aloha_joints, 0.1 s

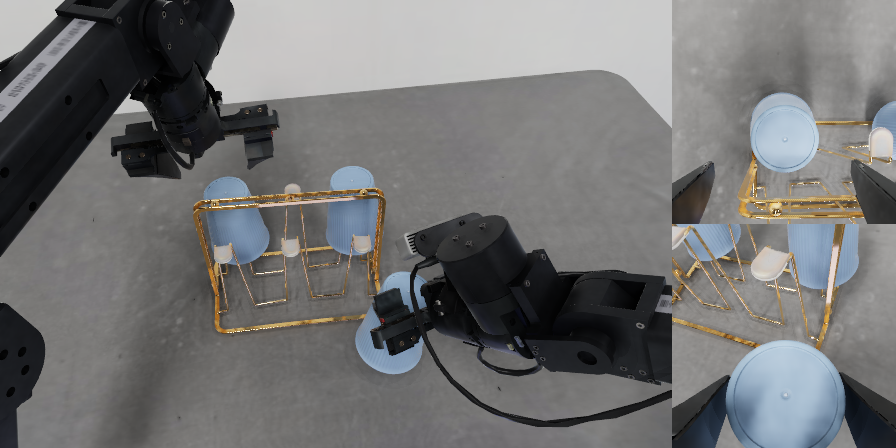R joints 44 68 39 -13 13 21, 276 -96 126, 65 33 -68, 33 -93 -13, 62. L joints -26 120 128 -75 -6 -25, 440 101 208, 38 -7 -92, -2 -100 7, 81. Camera -42 35 623, 66 -11 -74, -16 -99 0
[-0.457, 2.090, 2.232, -1.301, -0.111, -0.439, 0.90, 0.772, 1.186, 0.678, -0.222, 0.227, 0.374, 0.69]

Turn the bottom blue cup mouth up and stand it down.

[-0.451, 1.816, 1.854, -1.062, -0.024, -0.541, 0.91, 0.718, 1.139, 0.638, -0.158, 0.103, 0.465, 0.53]
